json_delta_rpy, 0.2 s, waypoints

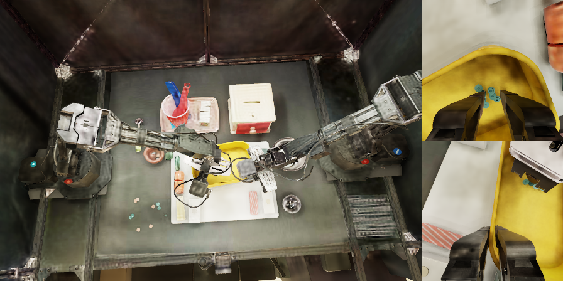R -76 -91 51, -12 54 -83, 97 26 2, 5. L -28 26 30, 1 4 -100, 35 94 4, 20. Camera -289 27 976, 36 -2 -93, -6 -100 -1

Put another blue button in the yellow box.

{"right": {"position": {"x": -0.4, "y": 0.7, "z": 0.2}, "rotation": {"roll": -0.2, "pitch": 0.2, "yaw": -0.2}, "grip": 0.00}, "left": {"position": {"x": -21.7, "y": 28.5, "z": 69.1}, "rotation": {"roll": -1.3, "pitch": 0.0, "yaw": 16.8}, "grip": 0.33}}
